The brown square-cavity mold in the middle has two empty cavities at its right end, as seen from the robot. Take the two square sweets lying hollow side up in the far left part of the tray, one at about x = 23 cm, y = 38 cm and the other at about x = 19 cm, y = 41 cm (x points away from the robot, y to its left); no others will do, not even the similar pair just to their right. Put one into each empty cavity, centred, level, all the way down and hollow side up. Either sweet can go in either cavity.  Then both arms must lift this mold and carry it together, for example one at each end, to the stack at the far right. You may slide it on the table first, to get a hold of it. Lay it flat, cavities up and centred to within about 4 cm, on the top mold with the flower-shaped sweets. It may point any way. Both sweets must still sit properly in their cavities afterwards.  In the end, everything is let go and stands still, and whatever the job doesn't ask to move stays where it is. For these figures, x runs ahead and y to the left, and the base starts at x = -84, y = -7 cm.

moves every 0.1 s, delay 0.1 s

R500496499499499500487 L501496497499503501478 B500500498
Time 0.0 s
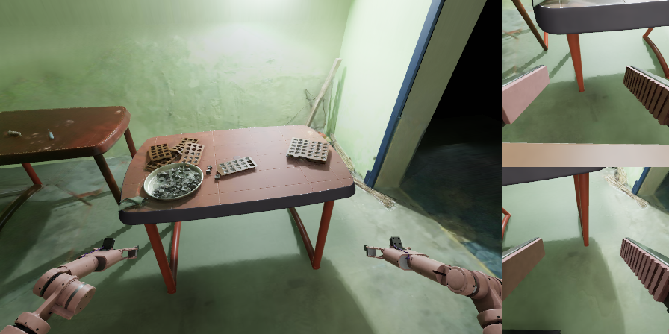C535 R609682385498567574600503501082e615627257 L386682383498567574600502501082e383626255 E500536

R498490498499498500487 L499491495499505502478
R498485497498496500491 L499487493498509503485
R497482495497495500500 L500483490497512504500
R498476495497493499500 L500478487496515505500
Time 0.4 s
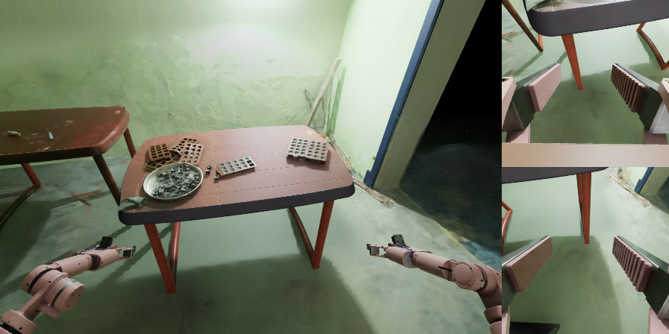C535 R609678383495569572600502505069e618627258 L387678380504569572599504491059e374624256 E500536

R498472493496492498500 L501474484495518506500
R499467492496491497500 L502468481494521507500
R498463491495490498500 L503465479493524508500
R499459490494488498500 L502462478493526508500
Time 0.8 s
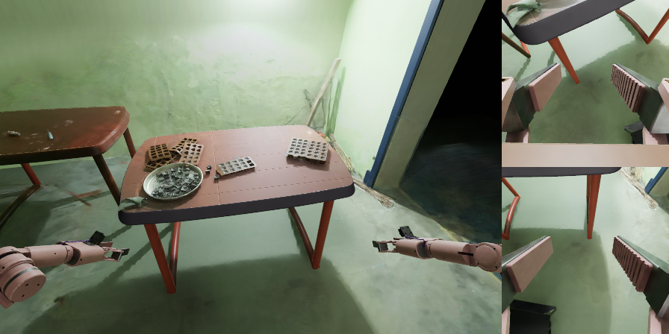C535 R609667379489575565598499518069e628624264 L389667372518577562592510462059e352614261 E500536

R499454490494487497500 L502461478493526508500
R499451489494487496500 L501460478494527509500
R499451488494486496500 L502460478494527508500
R499453488493487497500 L502460478493526508500
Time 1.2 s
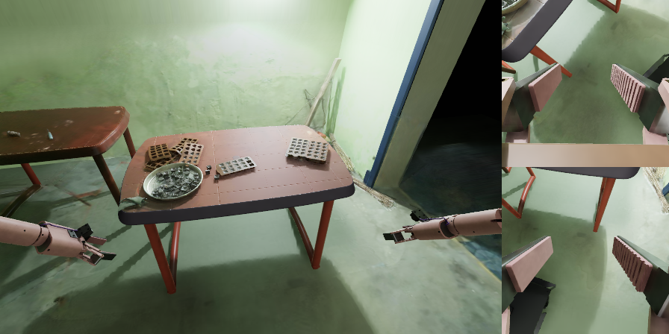C535 R609648373481582554593498537069e641615277 L391652360530586541567511427059e332591272 E500536

R499455489493488497500 L502459479493526508500
R499459491495489497500 L502461480494525508500
R498464491495490498500 L503464482494524507500
R499469492496491498500 L503468485495521506500
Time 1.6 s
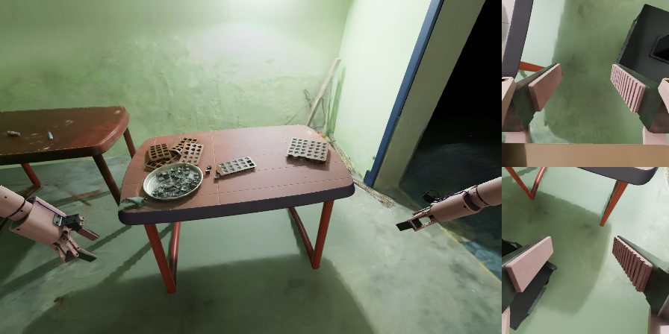C535 R609630368476588541585498553069e649602293 L392636349532593517532506406059e326569285 E500536

R499473493497492498500 L503471488497517505500
R498479494497494499500 L503478491497514504500
R498482496497495499500 L503482493498511503500
R499487497498496499500 L503486496499508502500
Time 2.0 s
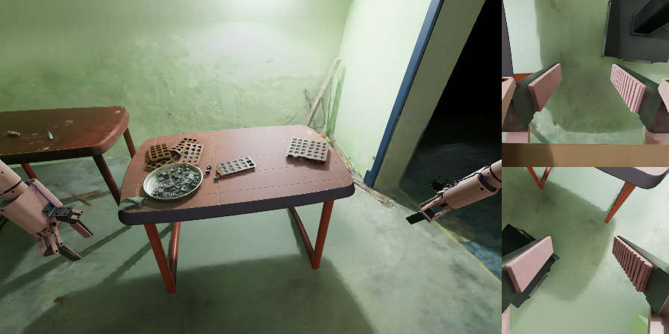C535 R609620365475591534579499562069e651593301 L393626343527596503508501400059e328558293 E500536

R498491497 L502490498499506501500
R498496498 L501495500500503500500
R499498499 L501498501
hold
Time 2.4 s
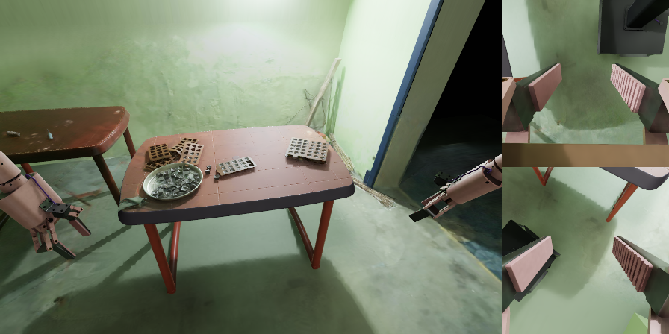C535 R609617364475591532577499564069e651590303 L393623341526597499501499400059e330556297 E500536

hold
L500499502
R498500499 L500499502
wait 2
B505500500
B510500501
B515500501
B518500501
B519500501
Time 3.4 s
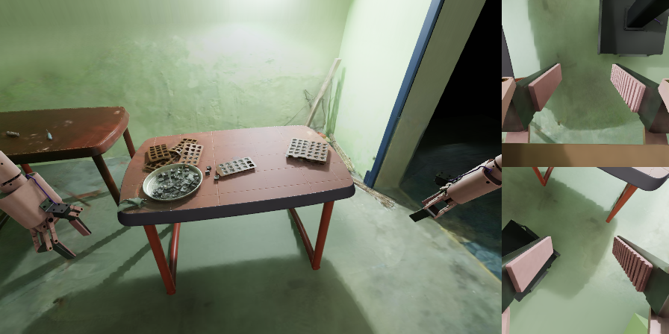C535 R608617364474591532577499564069e651589303 L393623341526597499501499400059e330556296 E500536

B519500500
B519500500
B519500501
B519500501
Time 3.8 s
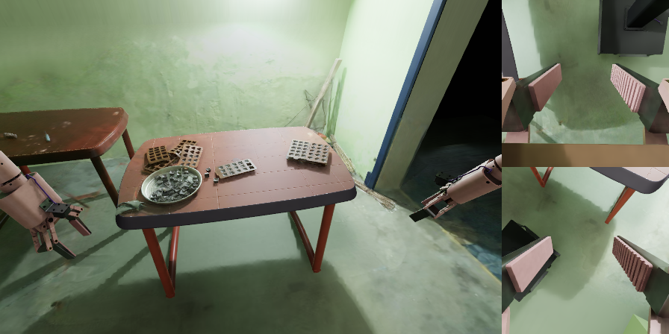C535 R608617364474591532577499564069e651589303 L393623341526597499501499400059e330556296 E500536

B519500500
B519500501
B519500501
B519499501
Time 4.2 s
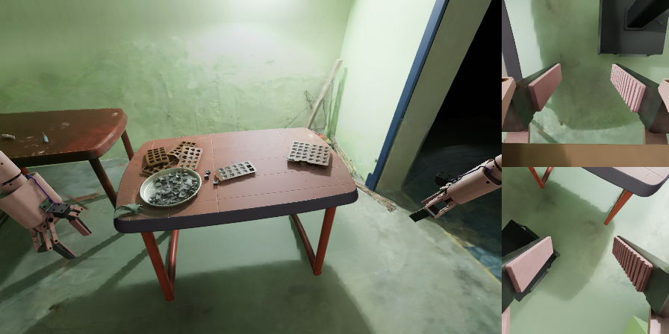C535 R608617364474591532577499564069e651589303 L393623341526597499501499400059e330556296 E500536

B519499501
B519499501
B518499501
B518499501
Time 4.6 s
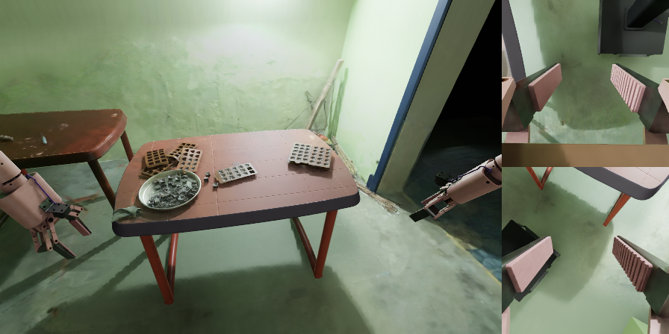C535 R608617364474591532577499564069e651589303 L393623341526597499501499400059e330556296 E500536

B518499501
B519499501
B519499501
B519499501
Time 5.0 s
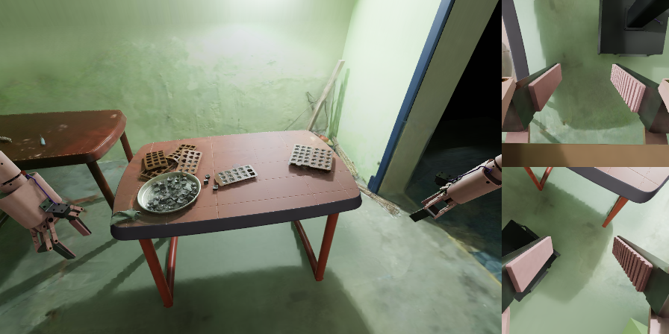C535 R608617364474591532577499564069e651589303 L393623341526597499501499400059e330556296 E500536

B519499501
B519499501
B519499501
B519499501
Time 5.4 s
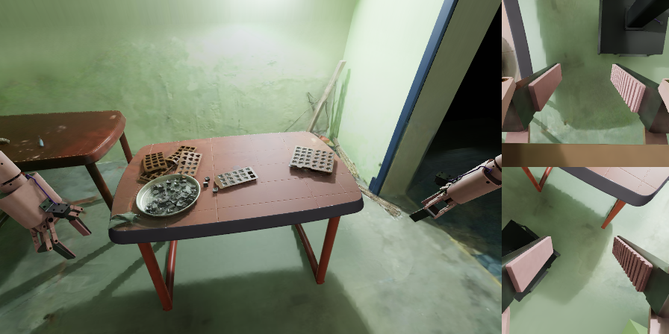C535 R608617364474591532577499564069e651589303 L393623341526597499501499400059e330556296 E500536

B519499500
B518499501
B518499501
B518499501
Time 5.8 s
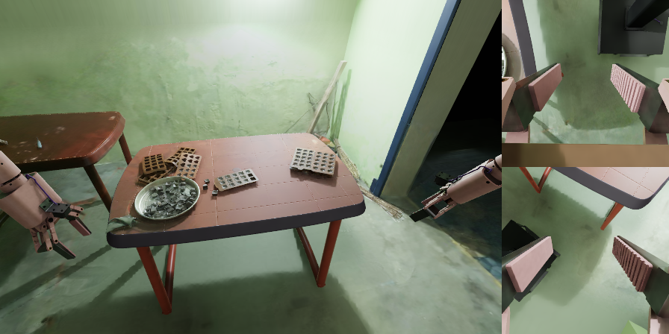C535 R608617364474591532577499564069e651589303 L393623341526597499501499400059e330556296 E500536

B519499501
B519499501
B519499501
B519499501
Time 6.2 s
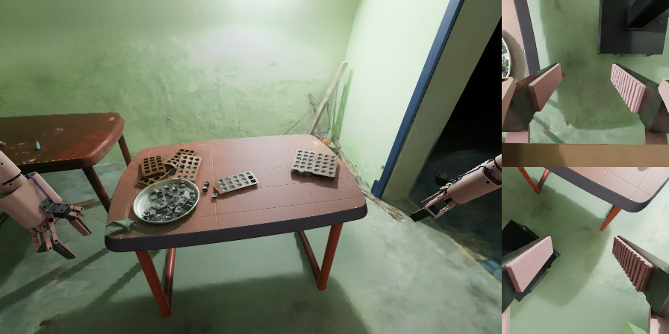C535 R608617364474591532577499564069e651589303 L393623341526597499501499400059e330556296 E500536

B519499500
B519499500
B519499501
B519499501
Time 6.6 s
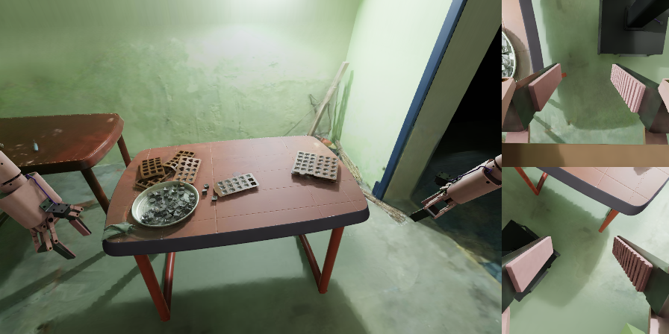C535 R608617364474591532577499564069e651589303 L393623341526597499501499400059e330556296 E500536

B519499501
B519499501
B519499501
B518499501
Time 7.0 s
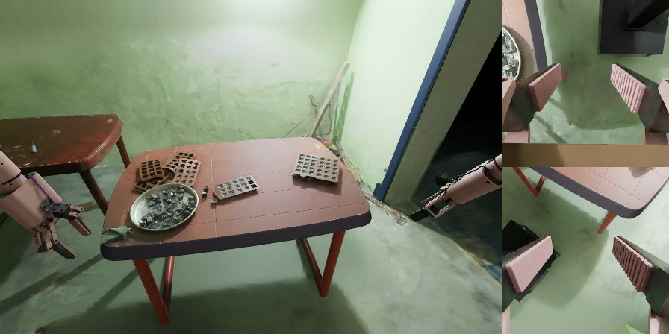C535 R608617364474591532577499564069e651589303 L393623341526597499501499400059e330556296 E500536

B518499501
B518499501
B519499501
B519499501
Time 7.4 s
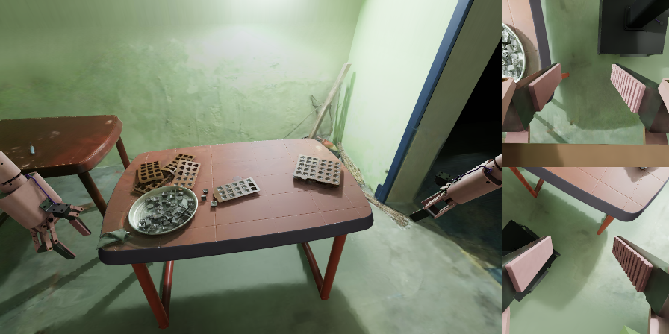C535 R608617364474591532577499564069e651589303 L393623341526597499501499400059e330556296 E500536

B519499501
B519499501
B519499501
B519499501
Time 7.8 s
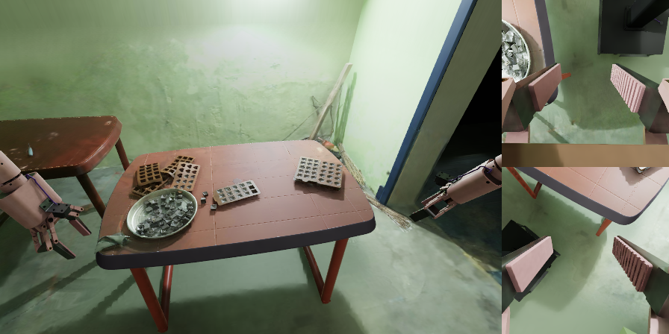C535 R608617364474591532577499564069e651589303 L393623341526597499501499400059e330556296 E500536

B519499501
B519499501
B519499501
B518500501
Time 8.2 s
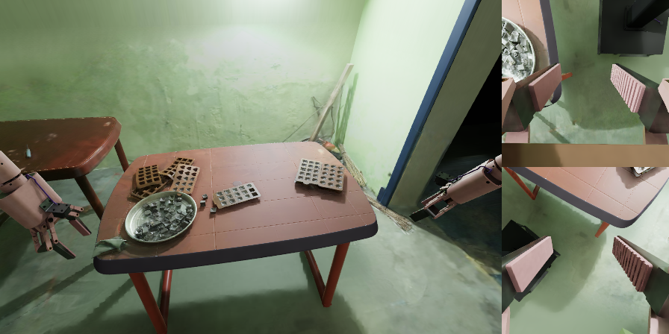C535 R608617364474591532577499564069e651589303 L393623341526597499501499400059e330556296 E500536

B518500501
B518500501
B519500501
B519500501
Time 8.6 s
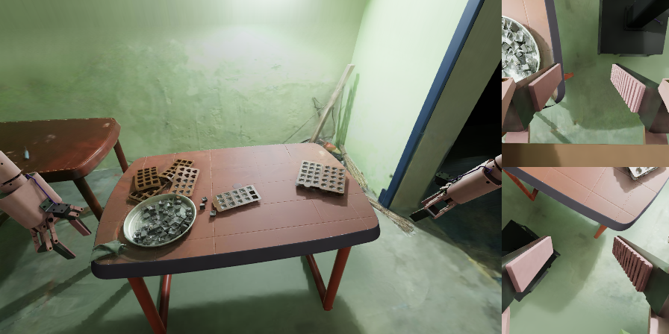C535 R608617364474591532577499564069e651589303 L393623341526597499501499400059e330556296 E500536

B519500501
B519500500
B519500500
B519500501
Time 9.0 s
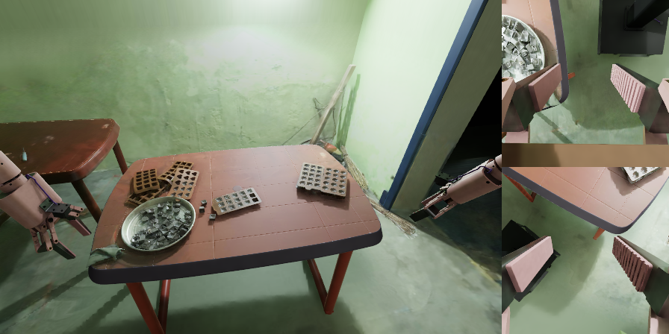C535 R608617364474591532577499564069e651589303 L393623341526597499501499400059e330556296 E500536

B519500501
B519500501
B519500501
B519500501
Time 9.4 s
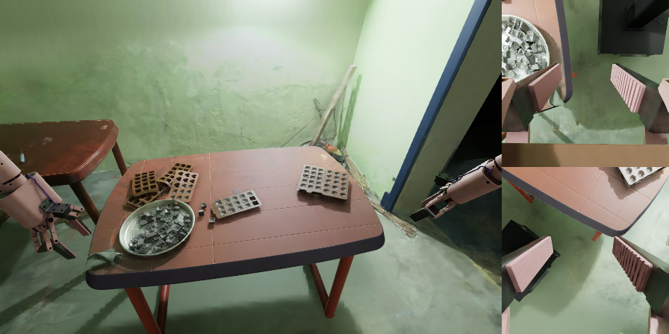C535 R608617364474591532577499564069e651589303 L393623341526597499501499400059e330556296 E500536

B519500501
B519500501
B519500501
B518500501
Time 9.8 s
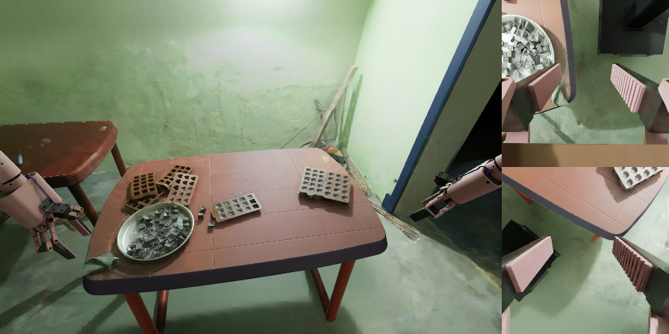C535 R608617364474591532577499564069e651589303 L393623341526597499501499400059e330556296 E500536

B518500501
B518500501
B519500501
B519501501
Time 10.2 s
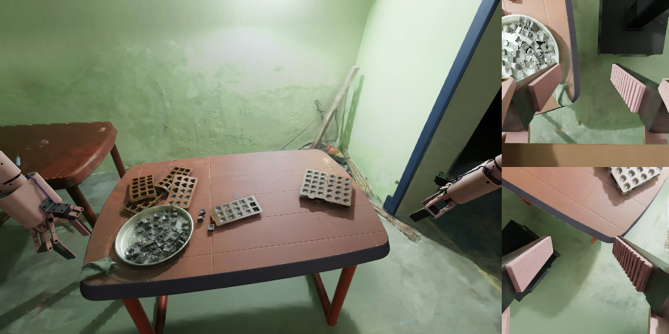C535 R608617364474591532577499564069e651589303 L393623341526597499501499400059e330556296 E500536

B519501501
B519501501
B519501501
B519501501
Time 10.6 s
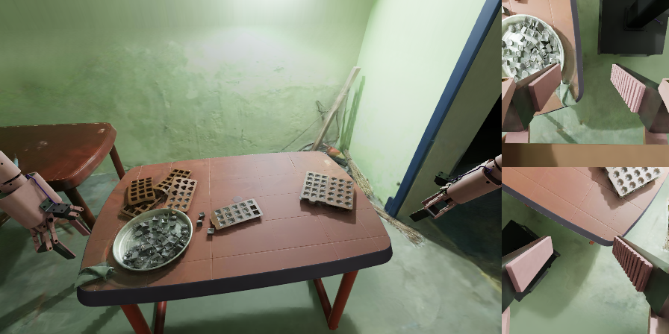C535 R608617364474591532577499564069e651589303 L393623341526597499501499400059e330556296 E500536

B519501500
B519501500
B519501501
B519501501
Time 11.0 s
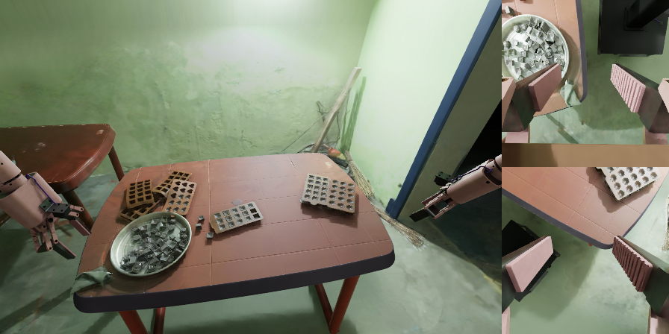C535 R608617364474591532577499564069e651589303 L393623341526597499501499400059e330556296 E500536

B519501501
B519501501
B519501501
B519501501
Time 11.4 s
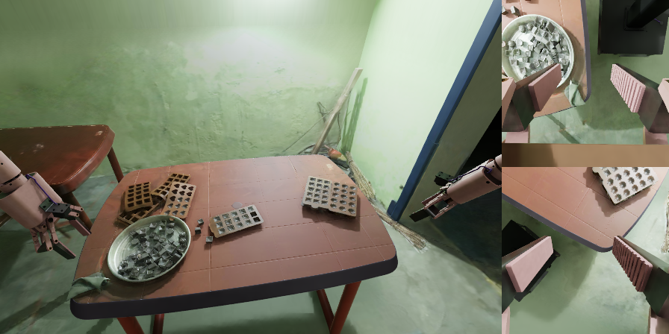C535 R608617364474591532577499564069e651589303 L393623341526597499501499400059e330556296 E500536

B519502501
B518502501
B518502501
B518501501
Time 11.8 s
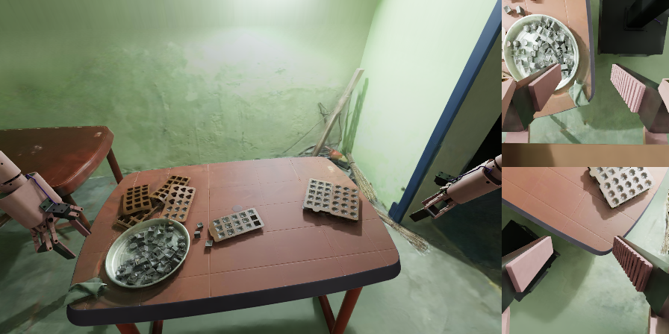C535 R608617364474591532577499564069e651589303 L393623341526597499501499400059e330556296 E500536

B519501501
B519501501
B519501501
B519501501
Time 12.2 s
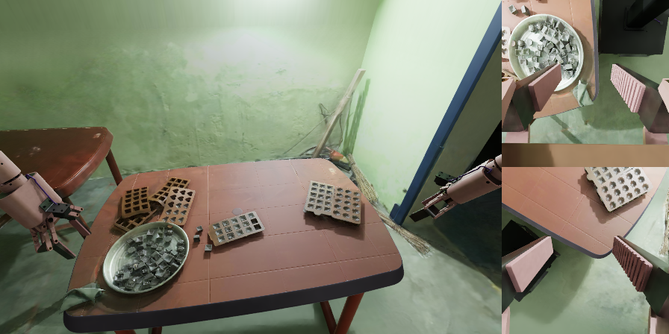C535 R608617364474591532577499564069e651589303 L393623341526597499501499400059e330556296 E500536

B519501501
B519501501
B519501501
B519502501
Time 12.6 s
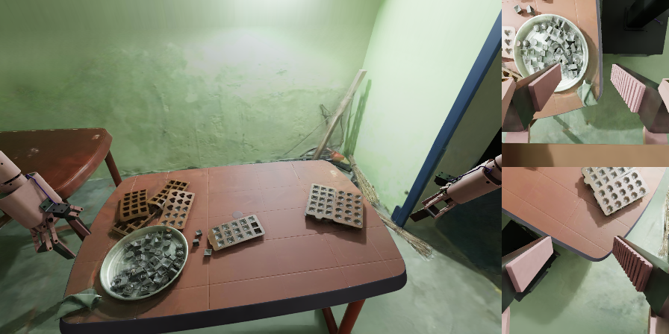C535 R608617364474591532577499564069e651589303 L393623341526597499501499400059e329556296 E500536

B519502501
B519502501
B519501501
B519501501
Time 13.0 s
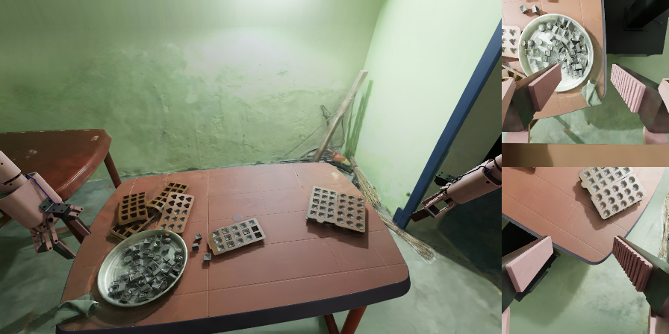C535 R608617364474591532577499564069e651589303 L393623341526597499501499400059e330556296 E500536

B519501500
B519501501
B518501501
B518501501
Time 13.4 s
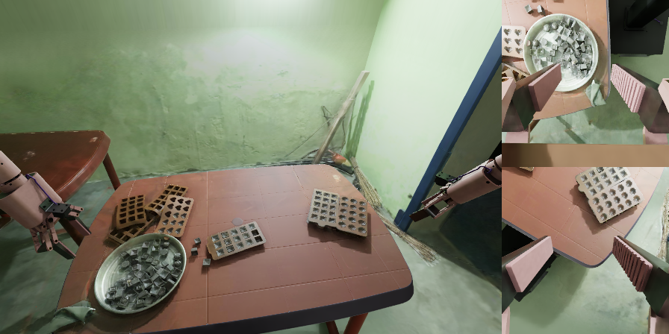C535 R608617364474591532577499564069e651589303 L393623341526597499501499400059e330556296 E500536

B518501501
B519501501
B519501501
B519502501
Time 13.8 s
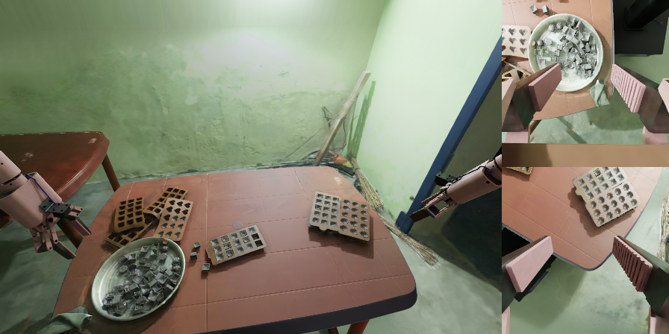C535 R608617364474591532577499564069e651589303 L393623341526597499501499400059e329556296 E500536

B519502501
B519502501
B519501501
B519501500
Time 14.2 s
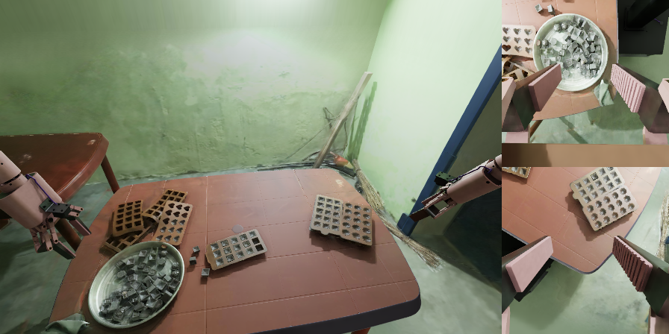C535 R608617364474591532577499564069e651589303 L393623341526597499501499400059e330556296 E500536

B519501500
B519501501
B519501501
B519501501
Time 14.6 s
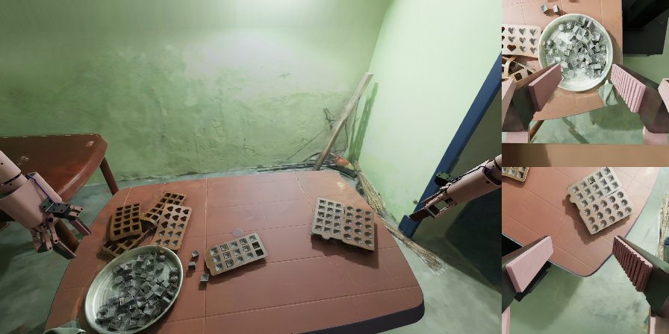C535 R608617364474591532577499564069e651589303 L393623341526597499501499400059e330556296 E500536

B519501501
B519501501
B519502501
B519502501
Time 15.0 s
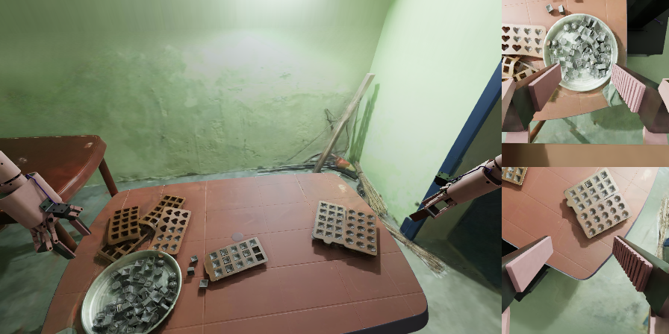C535 R608617364474591532577499564069e651589303 L393623341526597499501499400059e329556296 E500536

B519502501
B518501501
B518501501
B518501501
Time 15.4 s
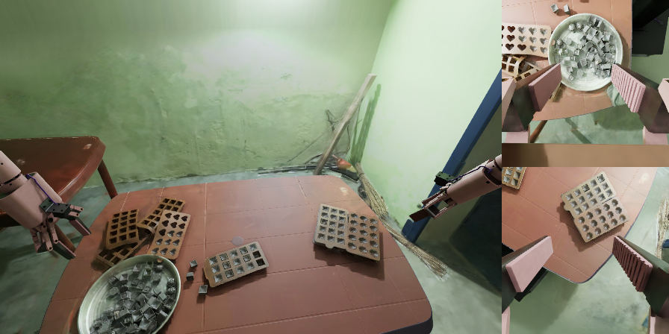C535 R608617364474591532577499564069e651589303 L393623341526597499501499400059e330556296 E500536

B519501501
B519501501
B519501501
B519501501
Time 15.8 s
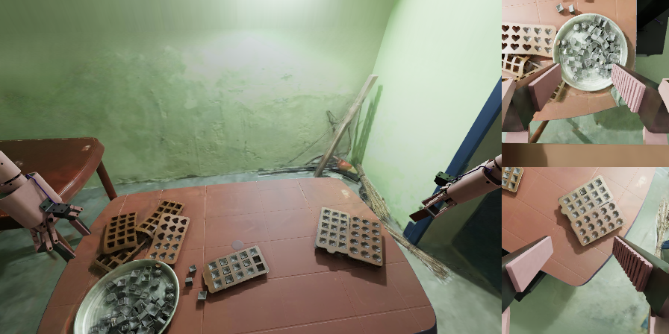C535 R608617364474591532577499564069e651589303 L393623341526597499501499400059e330556296 E500536

B519501501
B519502501
B519502501
B519502501
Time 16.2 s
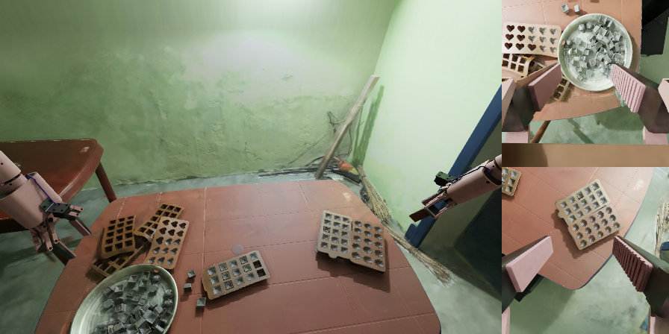C535 R608617364474591532577499564069e651589303 L393623341526597499501499400059e330556296 E500536

B519501501
B519501501
B514501500
B509501500
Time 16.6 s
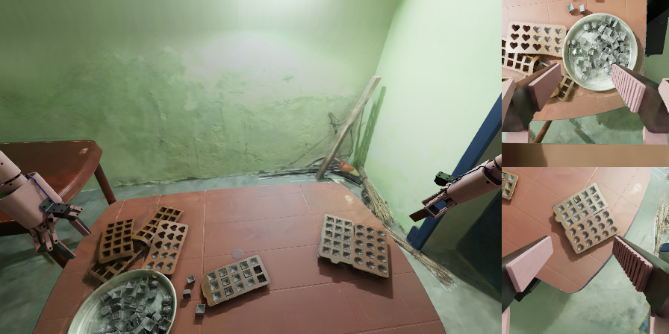C535 R608617364474591532577499564069e651589303 L393623341526597499501499400059e330556296 E500536

hold
hold
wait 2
R500507500e500506501 L500507500e500507500
R500514501e500513501 L500514500e500514500
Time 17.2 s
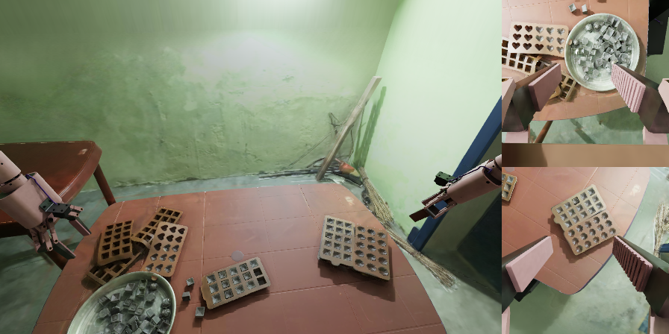C535 R608617364474591532577499564069e651590303 L393623342526597500501499400059e330556296 E500536

R500517500e501516503 L500516499e499516500
R500516499e503518505 L500516499e499516501
R500516499e505519509 L500516499e499516502
R500512500e505514508 L500512500e499512502
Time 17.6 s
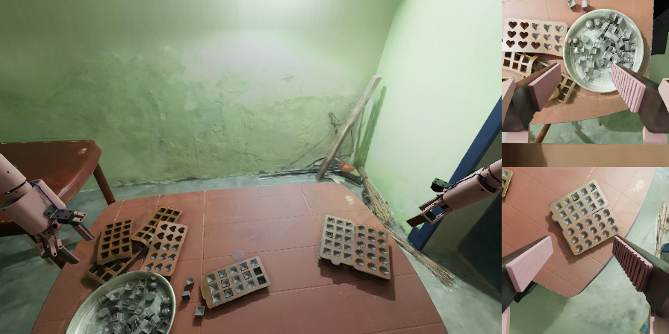C535 R608622364474591532577499564069e650593301 L393628342526597500501499400059e330561296 E500536

R499511499e506514510 L501511499e498511502
R500508500e507511511 L500508500e498508503
R500511500e507514511 L500511501e498511502
R500514500e506518510 L500515500e498515502
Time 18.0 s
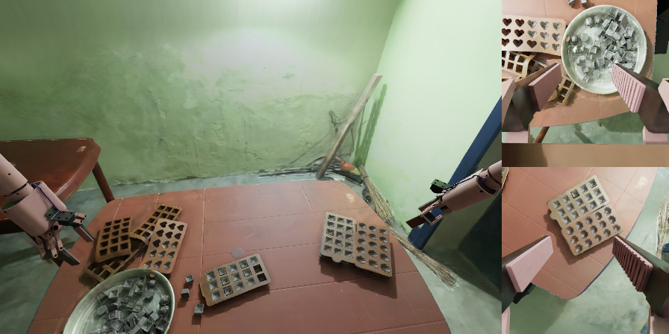C535 R608622364474591532577499564069e650594301 L394629341526597499501499400059e330561296 E500536

R500511500e505514509 L500511500e498512501
R500512500e505514508 L500511500e499512501
R500515500e504517507 L500515500e499515501
R500510500e505513510 L501511499e498510501
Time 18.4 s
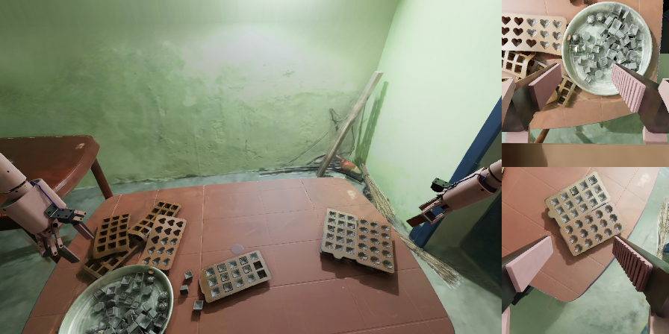C535 R608622364474591532577499564069e650593301 L394628342526597500501500400059e330561296 E500536

R501511500e506514510 L500511500e498511502
R500515500e506518509 L500514500e498515501
R500519500e505521508 L500519500e499519501
R500510499e506513510 L500510499e498511501
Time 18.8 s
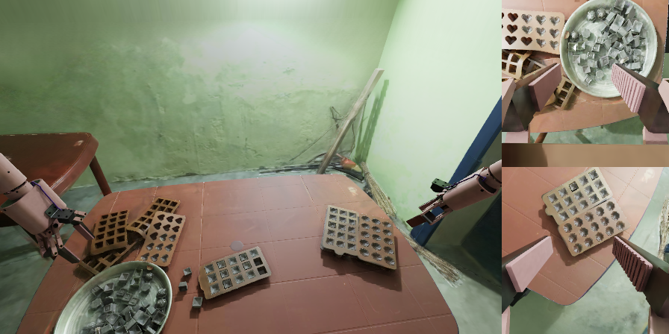C535 R608622364474591532577499564069e650594301 L394628342526597500501500400059e330561296 E500536

R500511500e506515510 L500511500e498512502
R500515500e506518510 L500515500e498515502
R500512500e505514509 L500512500e498511501
R500510500e506513511 L500511499e498510502
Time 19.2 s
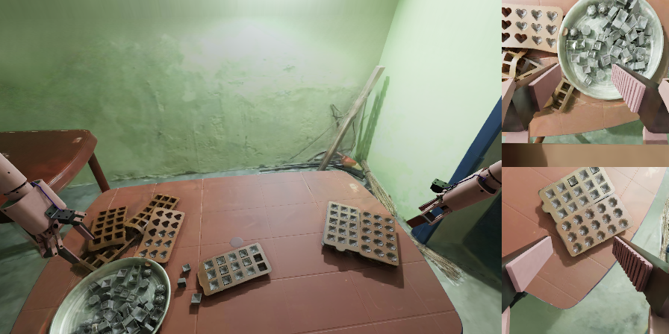C535 R608623364474591531577500564069e650594301 L394629341526597500501499400059e330562296 E500536

R500507500e507511512 L500507500e498508502
R500511500e506515511 L500511500e498512502
R500515500e506518510 L500515500e498515502
R500511500e506514509 L500512500e498512502
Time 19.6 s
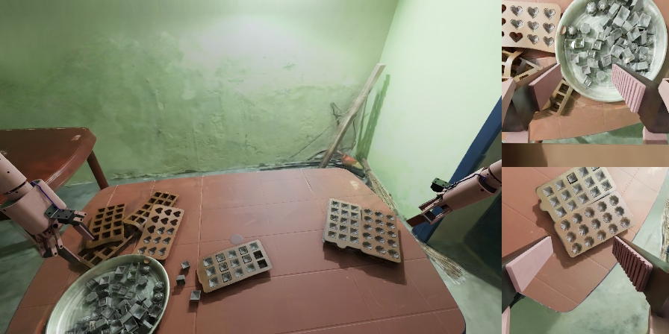C535 R608622364474591532577499564069e650594301 L394628342526597500501500400059e330561296 E500536

R499510499e506514511 L500510500e498511502
R500516501e505519509 L499515501e499516502
R500510500e506513509 L501510499e498510502
R500512500e506514510 L501512500e498512502
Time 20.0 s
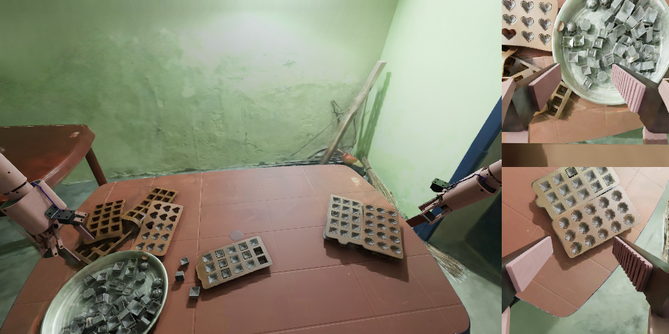C535 R608622364474591532577499564069e650594301 L394628341526597500501499400059e330561296 E500536

R500509500e505512509 L500509500e498509502
R500505499e507509512 L500505499e498505502
R500504501e506507510 L499504501e498505502
R500503500e505505509 L500503500e499503501
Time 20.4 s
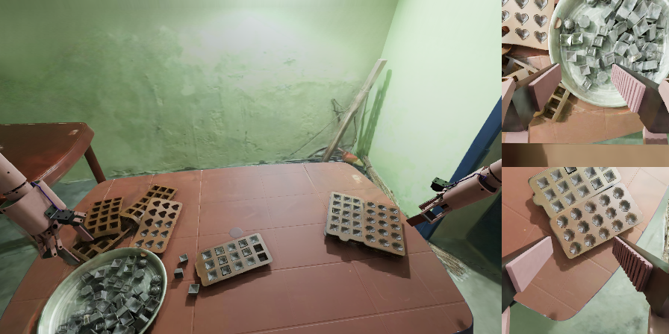C535 R608621364474591532577499564069e650593301 L394628341526597499501499400059e330561296 E500536

R500503500e505506509 L500503500e498503502
R500503500e506506510 L500503500e498503502
R500503500e506506510 L500503500e498504502
R500503500e506506510 L500503500e498504502
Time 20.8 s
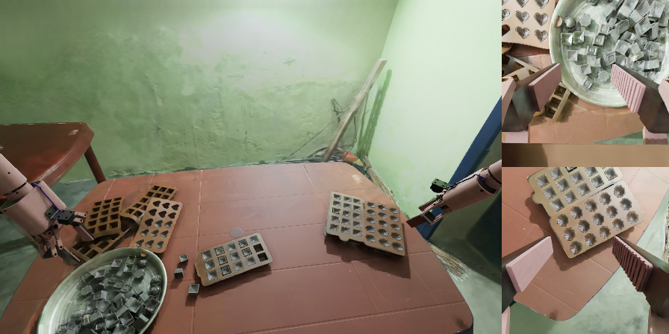C535 R608622364474591532577499564069e650594301 L394629341526597500501499400059e330561296 E500536

R500503500e506506511 L500503500e498503502
R500503500e507507511 L500503499e498503502
R500503500e507507512 L500503499e498504502
R500504501e505507509 L500504501e499505502
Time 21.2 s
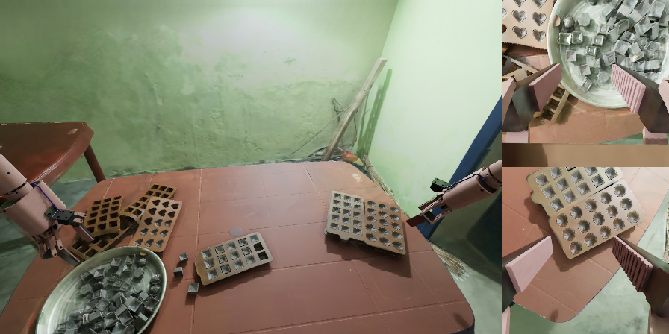C535 R608621364474591532577499564069e650593301 L394628341526597499501499400059e330560296 E500536

R500503500e505505508 L500503500e499503502
R500503500e505506508 L500503500e498503501
R500503500e505506509 L500503500e498503502
R500503499e506506509 L500503500e498503502
